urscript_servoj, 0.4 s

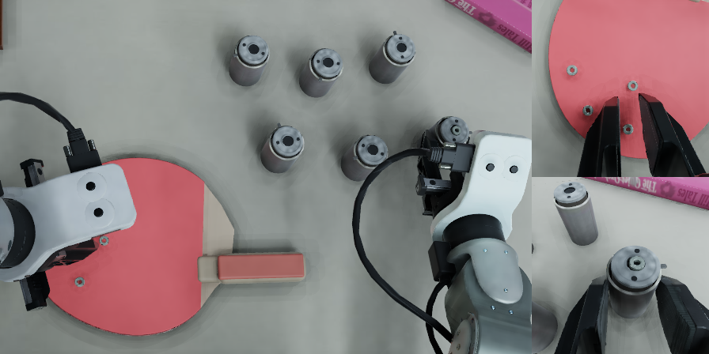R joints -15 -26 -23 -6 22 45 10, 351 -299 36, 89 -9 -45, -11 -99 -3, 32. L joints -74 49 -67 -11 -58 55 -21, 273 23 35, 12 -48 -87, -97 -25 0, 13. Camera 147 -3 733, 24 -17 -96, -6 -98 16
servoj([-0.2556, -0.4574, -0.3965, -0.0973, 0.3766, 0.7901, 0.1677]) # right
rq_move(155) # right
servoj([-1.2931, 0.8612, -1.1693, -0.1946, -1.0126, 0.9620, -0.3588]) # left
rq_move(215) # left

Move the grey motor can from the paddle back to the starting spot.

servoj([-0.2584, -0.4418, -0.3822, -0.0516, 0.3484, 0.6910, 0.1730]) # right
rq_move(166) # right
rq_move(214) # left
